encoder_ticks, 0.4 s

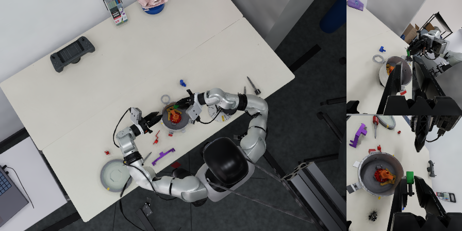R joints -54 -55 32 -21 9 20 48, 315 -14 173, 38 76 -52, 74 10 67, 14. L joints -68 54 -38 34 -64 45 -77, 326 81 186, 3 -99 -17, -77 -13 63, 25. Camera 76 163 1440, 17 -10 -98, -56 -83 -1
1434,1423,2414,1804,2155,2271,2591,14,1279,2663,1618,2437,1318,2563,1170,25

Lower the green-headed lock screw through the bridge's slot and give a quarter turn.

1400,1439,2431,1819,2114,2253,2581,0,1266,2630,1618,2442,1314,2576,1194,25
